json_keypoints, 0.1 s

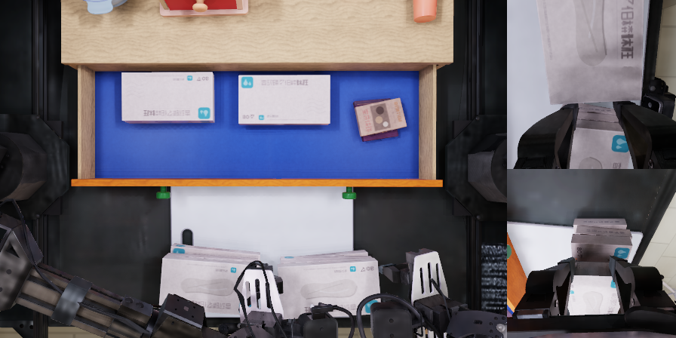R -195 -218 116, -2 34 -94, -100 -9 -2, 34. L -215 -31 110, 4 -32 -94, -100 -6 -2, 35. Camera 1 -3 755, -1 1 -100, 0 -100 -1
{"right": {"points": [-192.9, -259.5, 229.1, -167.6, -215.7, 117.0, -221.9, -220.7, 116.0]}, "left": {"points": [-220.0, 7.7, 223.5, -242.5, -33.1, 109.5, -187.9, -29.6, 110.6]}}

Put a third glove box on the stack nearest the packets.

{"right": {"points": [-162.0, -245.2, 255.3, -137.0, -199.1, 144.1, -191.2, -201.0, 144.3]}, "left": {"points": [-175.8, 7.4, 253.6, -196.8, -38.1, 141.2, -143.1, -32.7, 142.0]}}
